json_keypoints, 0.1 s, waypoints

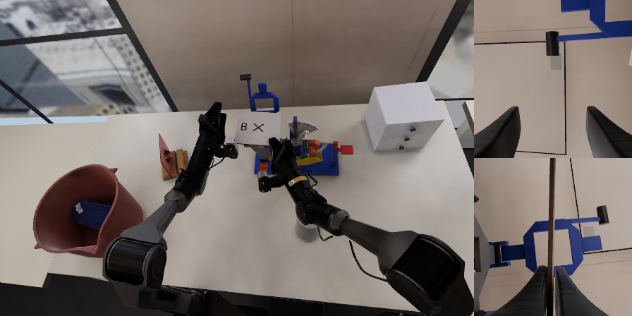R 421 68 250, 88 47 -1, 8 -13 99, 4. L 482 216 323, 96 -23 14, 14 2 -99, 52. Camera -6 1 892, 50 22 -84, 12 -98 -18
{"right": {"points": [315.3, 11.9, 251.6, 420.5, 69.4, 238.5, 422.5, 66.2, 262.0]}, "left": {"points": [366.4, 244.1, 306.2, 487.1, 216.9, 287.0, 476.7, 215.8, 358.2]}}

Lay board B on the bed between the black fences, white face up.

{"right": {"points": [323.8, 6.0, 225.0, 428.6, 61.2, 203.7, 430.7, 61.3, 223.6]}, "left": {"points": [365.7, 243.7, 307.7, 486.5, 217.0, 287.8, 476.4, 216.0, 359.5]}}
